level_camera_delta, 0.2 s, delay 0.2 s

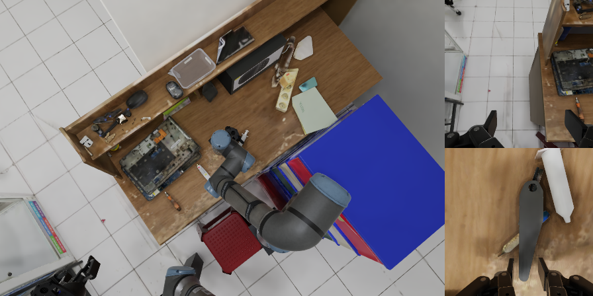R -4 1319 199, 0 100 0, 71 0 -70, 36. L -455 925 -236, -26 88 40, 81 -3 59, 87. Camera 1345, 0 99 16, 100 0 0

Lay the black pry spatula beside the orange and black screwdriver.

R500505500500500500464
